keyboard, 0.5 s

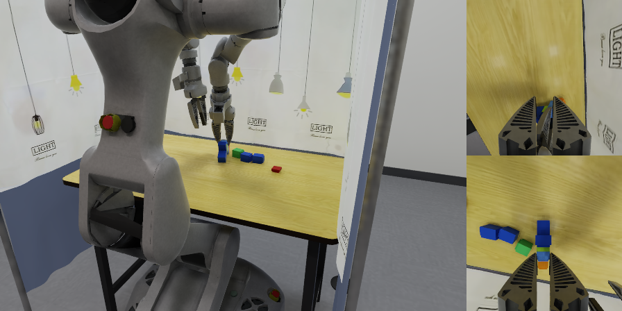R -39 462 1297, 4 96 27, -99 1 11, 31. L -140 394 1331, 15 98 -10, 53 0 85, 43. Camera 529, 0 38 93, 100 0 0

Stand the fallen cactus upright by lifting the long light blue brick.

R> d5 r44 s19 i1 q1 j1 x31 L> z2
